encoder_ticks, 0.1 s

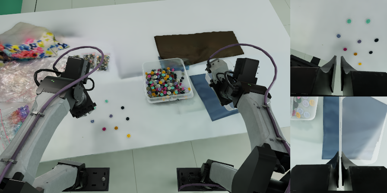R joints -14 77 49 -32 -9 -41, 299 -297 379, 52 4 -85, 44 -87 23, 2. L joints -10 72 56 -61 -11 -39, 220 205 409, 26 16 -95, 51 -86 0, 9. Camera -22 6 1080, 41 -1 -91, 0 -100 2
1892,2929,2607,1687,1943,1581,2,1937,2866,2689,1356,1919,1606,9

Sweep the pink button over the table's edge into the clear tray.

1888,2851,2687,1510,1947,1576,0,1937,2866,2689,1356,1919,1606,10
